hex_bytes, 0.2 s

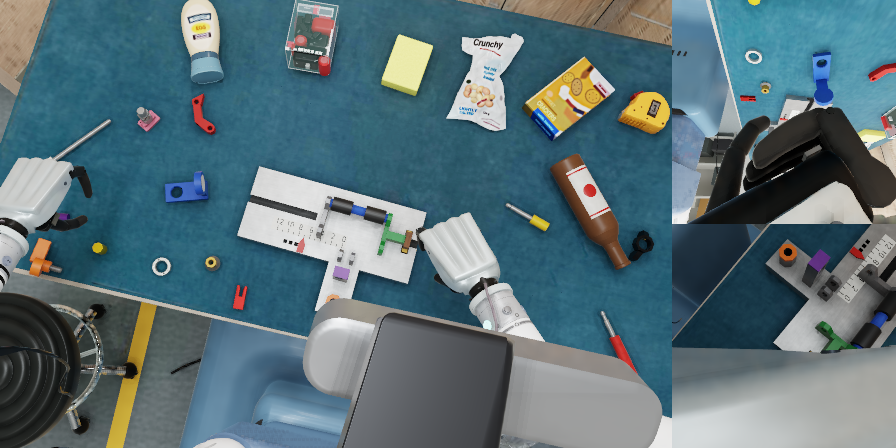R 152 983 134, -41 90 -12, -40 -5 92, 41, tips -31 74 137, -36 129 136, -30 80 72, -46 83 67, -64 89 60. L -383 936 213, 57 82 -6, 10 1 100, 27, tips 34 79 134, 39 122 132, 32 81 71, 49 85 65, 65 90 57. Camera 1125, 0 98 19, 100 0 0

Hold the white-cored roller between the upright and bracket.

8206C57E67B95C85D9834800800800800800800800800800800800800800800800800800800800800800B08800800800800800800800800800800800800800800800
